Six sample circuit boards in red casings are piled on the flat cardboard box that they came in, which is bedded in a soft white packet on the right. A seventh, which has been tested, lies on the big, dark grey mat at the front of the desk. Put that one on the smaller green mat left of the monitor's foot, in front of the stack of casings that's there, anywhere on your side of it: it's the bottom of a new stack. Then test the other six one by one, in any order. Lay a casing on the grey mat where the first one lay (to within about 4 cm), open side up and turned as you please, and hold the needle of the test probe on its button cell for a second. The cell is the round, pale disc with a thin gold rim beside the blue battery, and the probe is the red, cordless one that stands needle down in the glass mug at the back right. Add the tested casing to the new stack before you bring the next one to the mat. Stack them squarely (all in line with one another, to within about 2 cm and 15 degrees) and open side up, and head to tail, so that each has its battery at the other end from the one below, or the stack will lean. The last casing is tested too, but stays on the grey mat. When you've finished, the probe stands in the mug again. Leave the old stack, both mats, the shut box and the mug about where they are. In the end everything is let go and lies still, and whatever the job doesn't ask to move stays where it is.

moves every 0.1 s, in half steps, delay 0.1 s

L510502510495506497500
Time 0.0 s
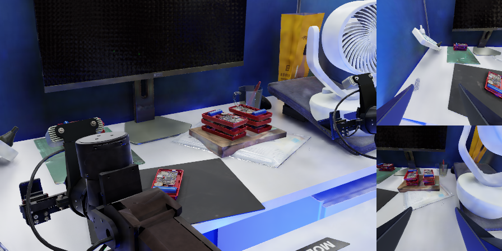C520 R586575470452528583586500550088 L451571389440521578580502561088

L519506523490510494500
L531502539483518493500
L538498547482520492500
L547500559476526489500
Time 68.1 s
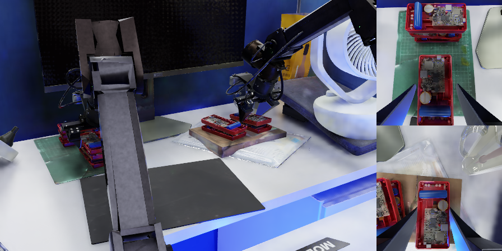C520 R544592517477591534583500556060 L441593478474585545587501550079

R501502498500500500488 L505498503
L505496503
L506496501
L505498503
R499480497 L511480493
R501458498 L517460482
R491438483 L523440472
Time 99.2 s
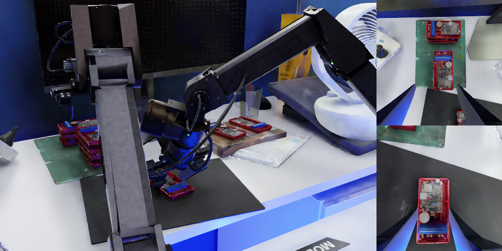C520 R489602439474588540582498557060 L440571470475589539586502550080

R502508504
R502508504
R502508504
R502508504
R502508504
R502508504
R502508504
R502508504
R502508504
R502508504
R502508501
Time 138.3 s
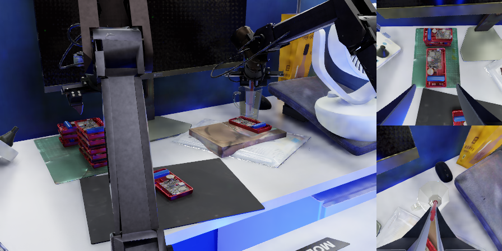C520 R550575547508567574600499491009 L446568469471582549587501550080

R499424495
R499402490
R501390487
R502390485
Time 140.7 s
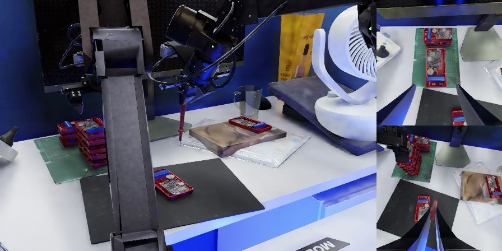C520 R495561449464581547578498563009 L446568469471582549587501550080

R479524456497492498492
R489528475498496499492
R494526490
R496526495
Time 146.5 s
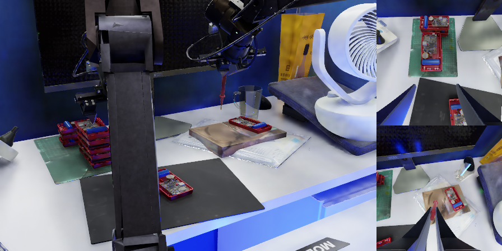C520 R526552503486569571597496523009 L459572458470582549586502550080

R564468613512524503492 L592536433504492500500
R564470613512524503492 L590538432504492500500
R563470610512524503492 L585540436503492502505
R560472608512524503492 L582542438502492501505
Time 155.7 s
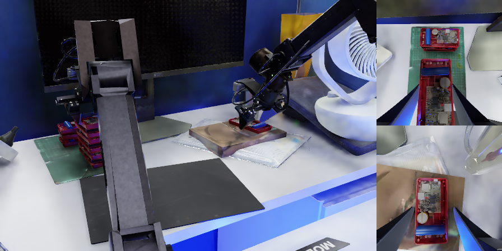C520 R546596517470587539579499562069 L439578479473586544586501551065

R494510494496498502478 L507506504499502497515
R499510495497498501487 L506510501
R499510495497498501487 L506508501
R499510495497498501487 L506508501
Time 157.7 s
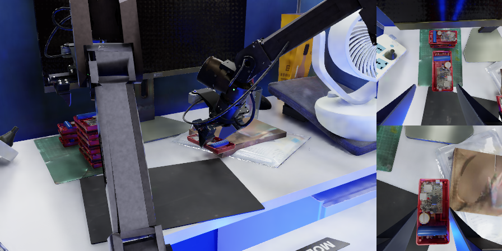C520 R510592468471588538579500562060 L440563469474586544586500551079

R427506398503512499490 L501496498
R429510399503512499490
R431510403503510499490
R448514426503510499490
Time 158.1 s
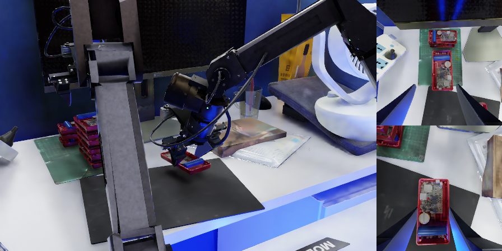C520 R495595448472588539580499560060 L440563469474586544586500550079

R464518447504510498490
R481522473504508498490
R493526492503506499490
R498522503504506500490
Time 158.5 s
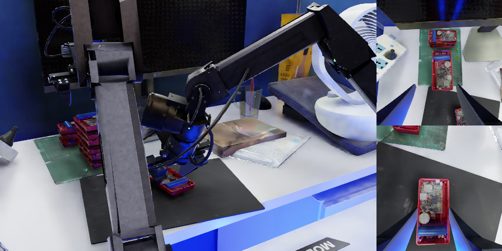C520 R490600438474588539581498558060 L440563469474586544586500550079

R497520505503504502490
R500510507
R500508504
R499506502
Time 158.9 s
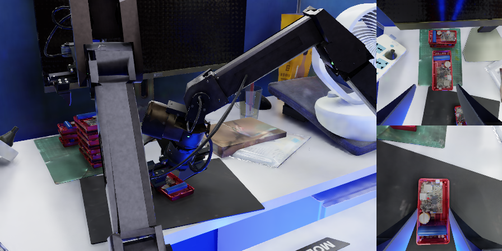C520 R489602439474587541582498557060 L440562469474586544586500550079

R499506502
R499506502
R499506502
R499506502
R499506502
R499506502
R499506502
R500506500
R500504500
R499506502
R500506500500502500520
R500504500500502500520
R502502501500502500515
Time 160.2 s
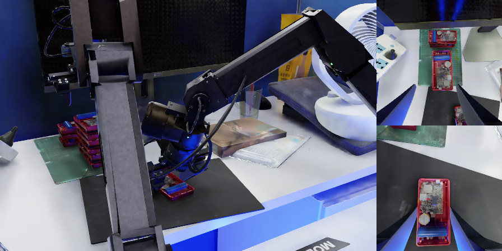C520 R490602440474587542582497557076 L440562469474586544586500550079

R498502496
R498502496
R498502496
hold
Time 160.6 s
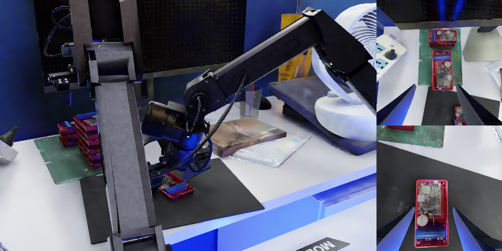C520 R489602440474587541583498556079 L440562469474586544586500550079

R503480495
R508456491
R522434506503504499500
R532414525506506501500
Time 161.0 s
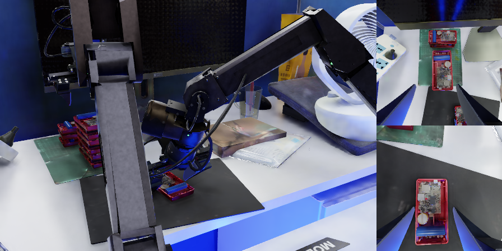C520 R491599439475588541583498556079 L440562469474586544586500550079

R551424568511516502494
R570442603513522501494
R580450622516526500491
R573446618517524503494
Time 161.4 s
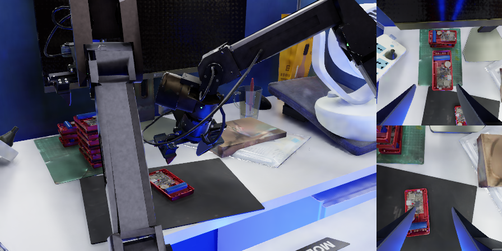C520 R501589455479586547589497545072 L440562469474586544586500550079

R569444613517522503492
R571446613517522503495
R573448614518522501492
R572446615518522501494
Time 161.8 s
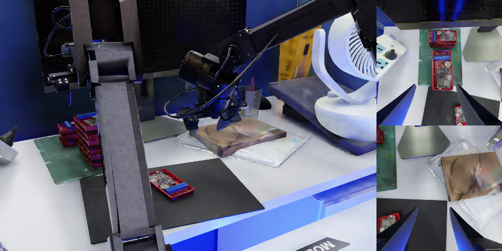C520 R514581476485581556595497530062 L440562469474586544586500550079

R572446615518522501491
R573446614516522500494
R574448612516524500490
R572446611515524502493
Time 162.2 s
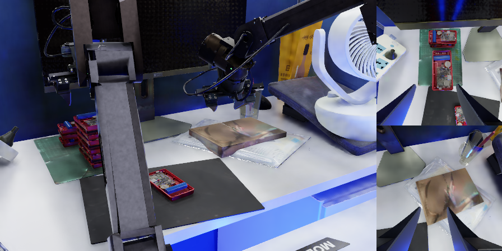C520 R527575499494577564599496515051 L440562469474586544586500550079

R572444611517522503490
R571442613518522501493
R571446610516522500490
R570452607514522499493
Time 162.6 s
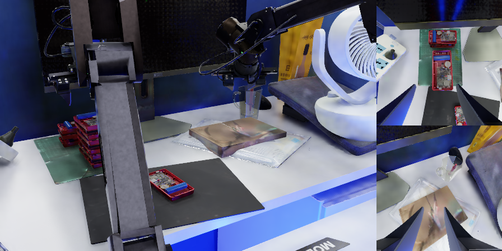C520 R540566520501571570600499500039 L440562469474586544586500550079

R554476587511516497493
R539494569508512498500
R520508549506506497500
R510512536
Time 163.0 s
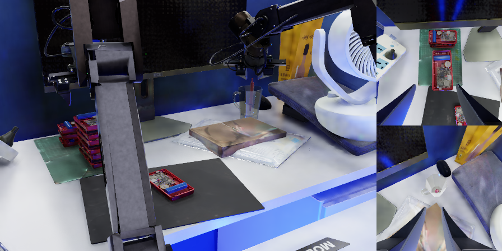C520 R549567535508568573600499490032 L440562469474586544586500550079

R504508525
R502506520
R501496510
R501490503
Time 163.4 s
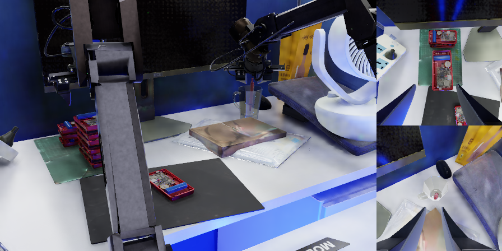C520 R549570539507568573600499491032 L440562469474586544586500550079

R500486500
R500488500
R500488500
R501488498
R503488499
R503488499
R501488498
R501488498
R501488498
R501488498
R501488498
R505498512
R509510528
R511518534
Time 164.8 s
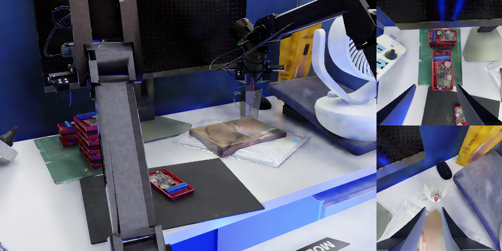C520 R549571541507567574600499491032 L440562469474586544586500550079

R509518533
R502510524
R501506519
R498500511
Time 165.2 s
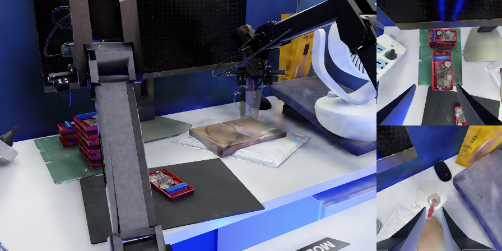C520 R551576547508568573599499490032 L440562469474586544586500550079

R497494505
R499490502502500501468
R500490500502500501468
R500492500502500501482
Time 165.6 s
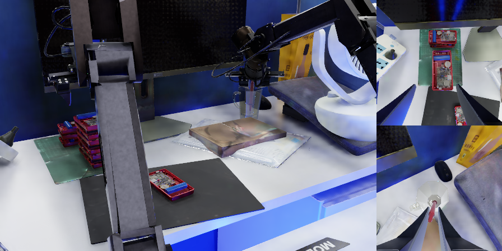C520 R550576547507568573600499491009 L440562469474586544586500550079

R500492500503502499492
R500490500503502499492
R503490499501502498492
R503490499
R503492499
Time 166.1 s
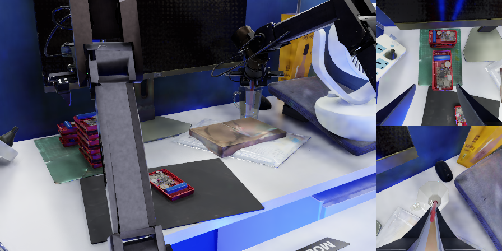C520 R550576547507568573600499491009 L440562469474586544586500550079

R504470498
R502446497
R501412494
R502390489
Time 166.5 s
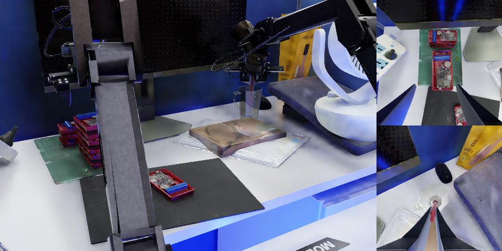C520 R550569548507568573600499491009 L440562469474586544586500550079

R503378488
R505378484
R488420445496494495492
R469462406491486492492
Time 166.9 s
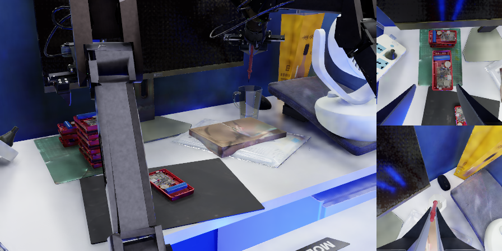C520 R548547545506567574600500491009 L440562469474586544586500550079

R445490379492478493492
R439494373495476497492
R439500377497476501492
R440504380497476501492
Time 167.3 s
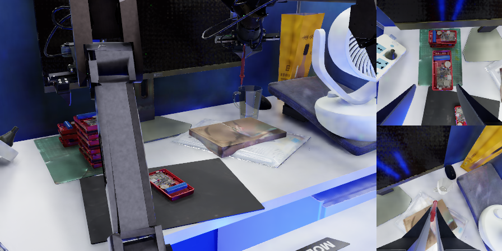C520 R537549521497572570600496508009 L440562469474586544586500550079

R437506381497476501492
R438506379496476500492
R440508380496478500492
R443510379496478500492
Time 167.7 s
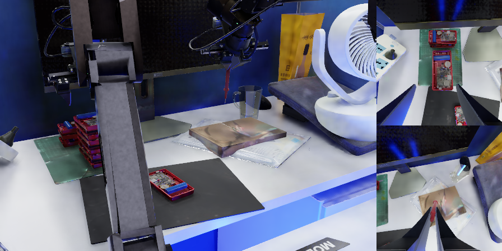C520 R523552498485574565597497526009 L440562469474586544586500550079

R445510379497478498492
R445510379497478498492
R444510380497478498492
R446512381495480497492
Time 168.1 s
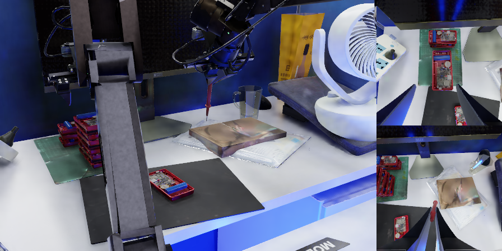C520 R511555474475577559591498542009 L440562469474586544586500550079

R445516383496478495492
R446518381496478495492
R445516383495478497492
R445516383495478497492
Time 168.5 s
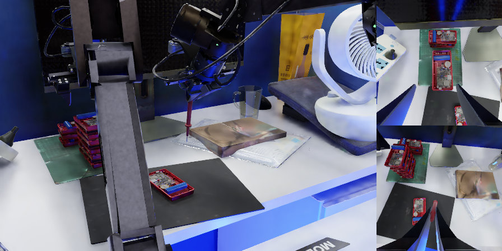C520 R498560450467580551583498556008 L440562469474586544586500550079

R454514400495482497492
R463514416496484495492
R479516449498490496492
R492522470
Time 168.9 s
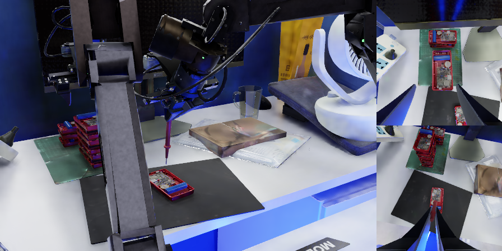C520 R490564433463582544575499566008 L440562469474586544586500550079

R498520487
R500520496
R500510500
hold
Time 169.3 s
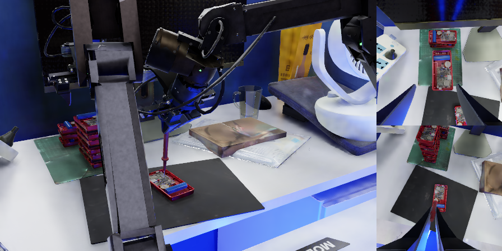C520 R489568432464583543575499566008 L440562469474586544586500550079

R502494501
R503494502
R503494502
R503494502
R503494502
R504494500
R503494502
R503496502
R503494502
R503494502
R503494502
R504506500
R504518498
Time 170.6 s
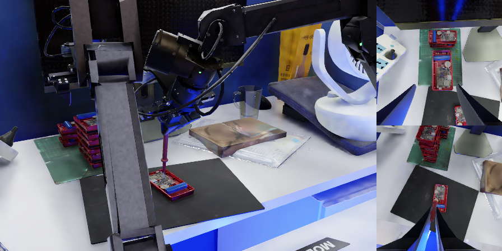C520 R489569432464583543575498566008 L440562469474586544586500550079

R502522497
R499520497
R500518500
R500520500
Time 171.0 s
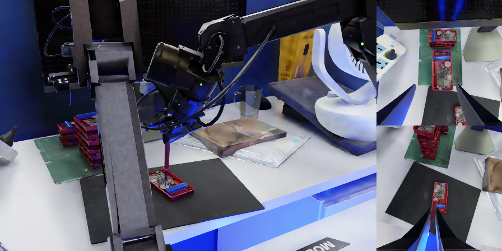C520 R490573431464582544575498566008 L440562469474586544586500550079

R498518499
R498516496
R497516498
R497516498
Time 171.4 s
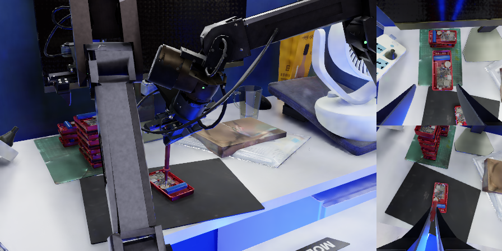C520 R490573430463581545575498566008 L440562469474586544586500550080

R497516498
R497516498
R497516498
R497516498
R497514498
R498514499
R497514498
R497514498
R497514498
R497514498
R498514499
R498514499
R497514498
R497514498
R498514499
R498514499
R498514499
R498492499
R498468499
R512452523500504500492
R529442549504508500492
R552448586509516501492
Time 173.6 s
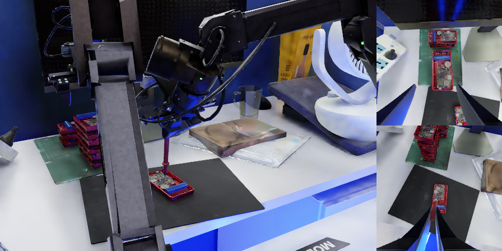C520 R491569434464582545577499564008 L440562469474586544586500550079

R566452614512522503492
R570460628514526504492
R566460626515524506492
R565458623516524505492
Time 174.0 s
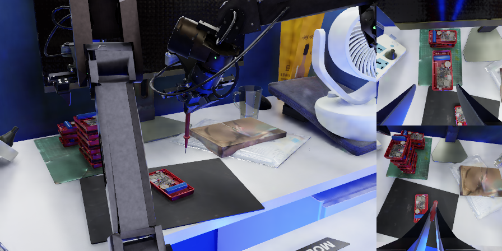C520 R503563457471579554586497550008 L440562469474586544586500550080

R566458621516524505492
R568460622514524504492
R568460622514524504492
R566460621514524504492
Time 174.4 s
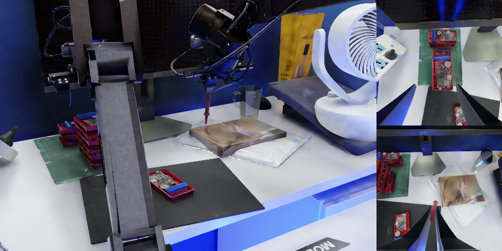C520 R516557481479574564594497535008 L440562469474586544586500550080

R566460621515524502492
R566460621515524502492
R566458621517524503492
R566462621515524502492
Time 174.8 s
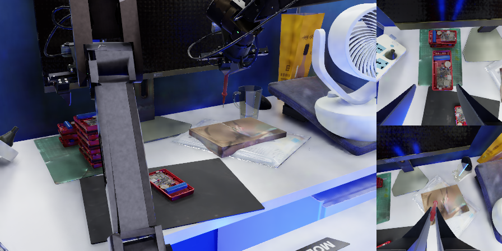C520 R528552504488569572598497519008 L440562469474586544586500550080

R566466621513524501492
R565464620512524503492
R562466617512524503492
R553474600511520502492
